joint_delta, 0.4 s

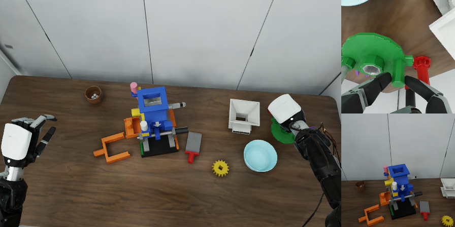R joints -52 -62 61 27 -50 -11 0, 566 -422 82, 29 -42 -86, 75 66 -7, 17, tips -1 137 179, -6 172 175, -16 123 108, -30 128 112, -51 130 118. L joints 4 40 13 -27 35 -3 2, 407 321 248, 66 -46 -59, 54 -26 80, 20, tips 45 142 167, 43 180 163, 39 129 100, 54 131 101, 76 130 103. Camera 102 -56 1005, 44 4 -90, 8 -100 0

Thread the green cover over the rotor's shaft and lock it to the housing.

R470477449482637455545483i500500500m500500500 L500500500500500500500505t500501500i500499500
